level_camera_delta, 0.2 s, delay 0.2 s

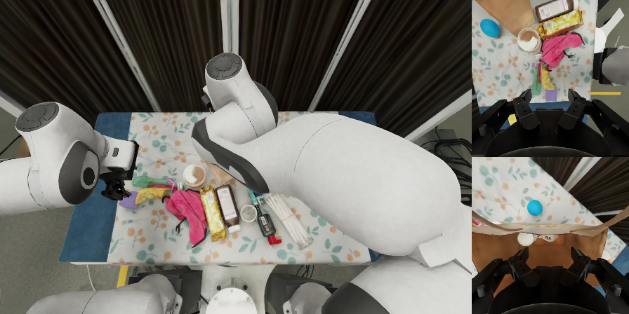R -11 681 375, 6 99 11, 81 -11 58, 85. L -316 667 214, 5 100 -2, -3 -2 -100, 72. Camera 901, -2 92 39, 100 2 0

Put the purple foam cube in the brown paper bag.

R495427498497500502500 L464554498502501499501
